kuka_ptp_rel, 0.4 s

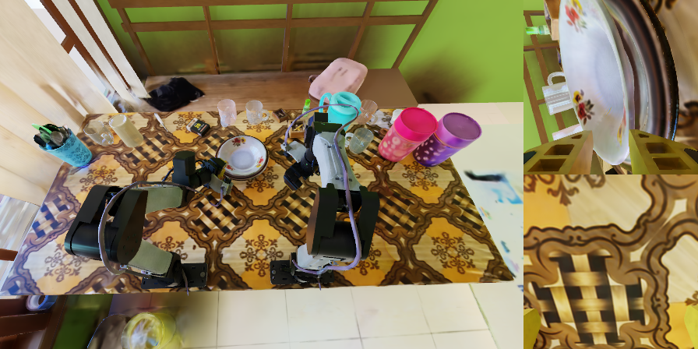R joints -7 90 70 -66 -5 -47, 290 -221 133, 9 8 -99, 64 -76 0, 94. L joints -10 92 30 26 27 108, 360 60 80, 64 -57 -52, -38 35 -85, 24. Camera -63 -72 782, 48 -1 -87, -3 -100 0

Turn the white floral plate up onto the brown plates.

R: GRIP(94.4)
L: PTP_REL {A1 4.84, A2 -14.83, A3 -0.08, A4 -15.89, A5 -0.65, A6 -0.43}
L: GRIP(24.9)
